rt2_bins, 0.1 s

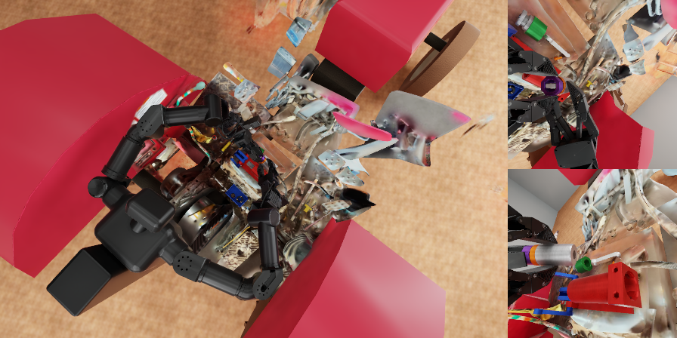R 535 -182 278, 50 57 -65, -86 32 -39, 39. L 537 -143 301, -4 -79 -62, -72 -41 56, 35. Camera 324 -289 1586, 12 10 -99, 66 -76 0

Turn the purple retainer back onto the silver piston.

0 128 127 128 128 128 128 187 128 126 127 128 128 128 199
